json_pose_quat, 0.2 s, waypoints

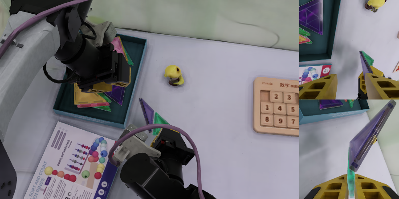R 263 -8 77, 84 11 -53, 52 -42 74, 5. L 335 97 142, -5 -48 -87, 16 -87 47, 32. Camera 56 -2 817, 35 4 -94, 11 -99 0
{"right": {"position": [0.263, -0.008, 0.077], "rotation": [0.217, 0.722, 0.494, 0.433], "gripper": 0.005}, "left": {"position": [0.335, 0.097, 0.142], "rotation": [0.248, 0.965, 0.072, -0.043], "gripper": 0.032}}

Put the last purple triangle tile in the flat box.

{"right": {"rotation": [0.223, 0.719, 0.494, 0.434], "gripper": 0.000}, "left": {"position": [0.319, 0.077, 0.155], "rotation": [0.210, 0.972, 0.100, -0.026]}}
